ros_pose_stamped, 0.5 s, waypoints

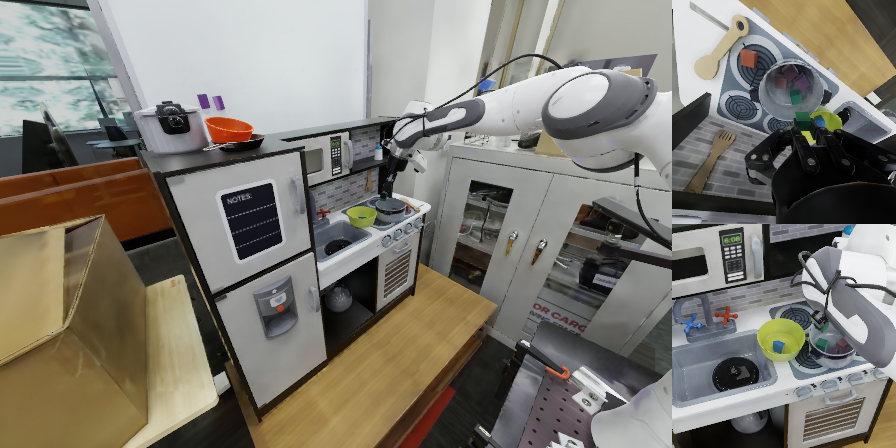R 769 -275 110, 27 15 -95, -49 87 0, 24. Camera 204 456 479, 67 -56 -48, -66 -75 -5
pose: {position: {x: 0.7688, y: -0.2753, z: 0.1105}, orientation: {x: -0.250, y: 0.956, z: 0.038, w: 0.152}}
gripper: {position: 0.0239}

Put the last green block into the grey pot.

pose: {position: {x: 0.7781, y: -0.3028, z: 0.1057}, orientation: {x: -0.212, y: 0.963, z: 0.047, w: 0.163}}
gripper: {position: 0.0000}
